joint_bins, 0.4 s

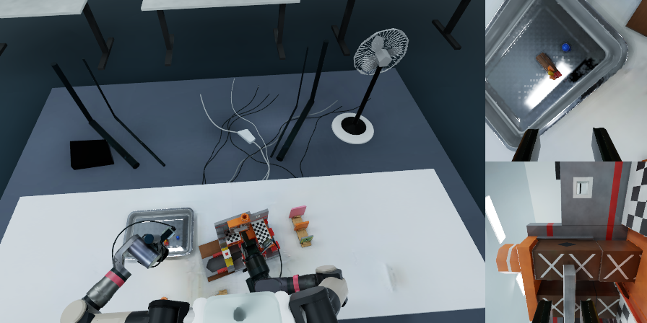R joints -44 -36 80 -100 73 70 113, 373 -36 169, 95 30 2, 2 0 -100, 23. L joints -16 76 -7 -123 54 71 93, 346 344 169, 35 0 -94, -66 -71 -25, 46. Camera -96 -14 1426, 57 -3 -82, -8 -100 -2

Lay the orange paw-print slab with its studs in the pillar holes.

130 113 124 86 117 134 99 123 128 128 128 128 128 128 128 245
